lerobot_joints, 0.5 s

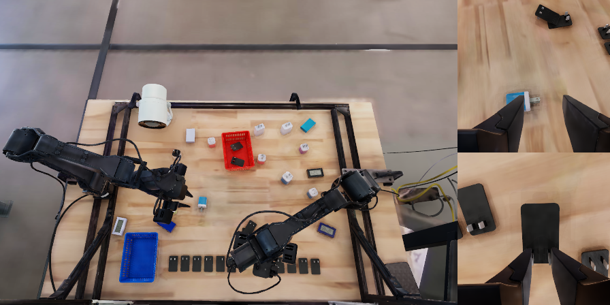R joints 30 127 102 -68 -4 -48, -211 -104 59, -3 -5 -100, 23 97 -6, 15. L joints -11 70 40 -20 1 1, -68 141 134, -14 -65 -75, -98 22 0, 29. Camera -302 15 1041, 41 -1 -91, 0 -100 1
{"right_j1.pos": 29.8, "right_j2.pos": 126.7, "right_j3.pos": 102.2, "right_j4.pos": -67.5, "right_j5.pos": -3.6, "right_j6.pos": -47.5, "right_grip.pos": 18, "left_j1.pos": -11.4, "left_j2.pos": 69.8, "left_j3.pos": 40.3, "left_j4.pos": -19.8, "left_j5.pos": 0.5, "left_j6.pos": 0.7, "left_grip.pos": 37}

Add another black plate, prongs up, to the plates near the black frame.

{"right_j1.pos": 35.0, "right_j2.pos": 129.5, "right_j3.pos": 99.2, "right_j4.pos": -62.9, "right_j5.pos": -2.4, "right_j6.pos": -53.8, "right_grip.pos": 0, "left_j1.pos": -11.4, "left_j2.pos": 69.8, "left_j3.pos": 40.3, "left_j4.pos": -19.8, "left_j5.pos": 0.5, "left_j6.pos": 0.7, "left_grip.pos": 37}
